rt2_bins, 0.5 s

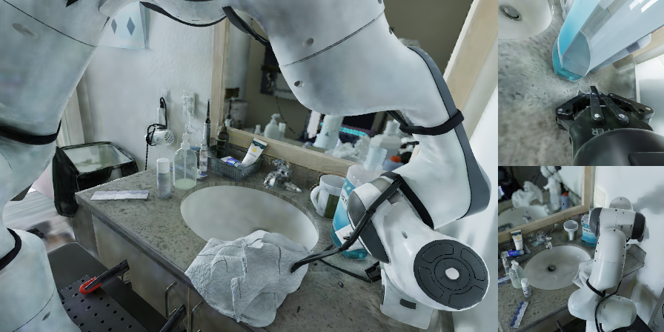R 530 -455 18, 80 5 -60, 49 -62 61, 0. Camera -35 -369 403, 80 45 -39, 53 -84 11

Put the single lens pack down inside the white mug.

0 116 129 128 127 131 128 254
